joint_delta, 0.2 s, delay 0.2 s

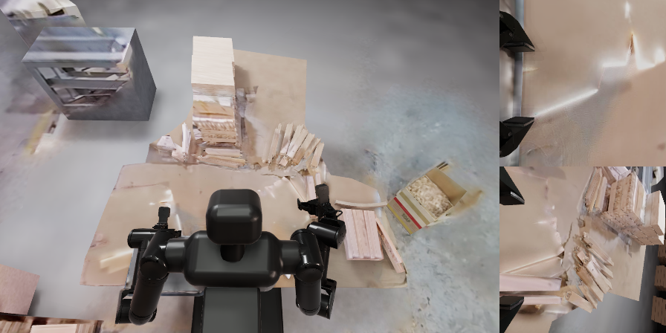R joints 27 -9 -25 -151 11 70 51, 354 -333 230, 77 22 -60, 27 -96 -1, 107. L joints 37 19 18 -133 29 78 3, 237 345 16, 36 -1 -93, -1 -100 0, 84. Camera -198 -33 1376, 53 -2 -85, 1 -100 2

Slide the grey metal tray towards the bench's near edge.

L532519509501549475532499
